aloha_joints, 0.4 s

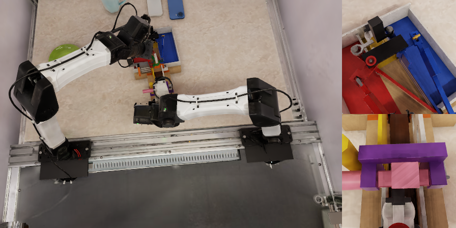R joints 84 116 91 -57 35 76, 143 0 94, 57 6 -82, 9 -100 -1, 26. L joints -48 110 89 -33 -10 -25, 357 46 134, 51 -31 -80, -38 -92 11, 12. Camera -143 -11 912, 28 -2 -96, -8 -100 0
[-0.843, 1.926, 1.555, -0.579, -0.178, -0.430, 0.13, 1.461, 2.022, 1.596, -1.002, 0.610, 1.330, 0.27]

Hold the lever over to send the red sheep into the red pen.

[-0.841, 1.935, 1.568, -0.591, -0.162, -0.418, 0.00, 1.473, 2.024, 1.567, -0.990, 0.659, 1.352, 0.14]
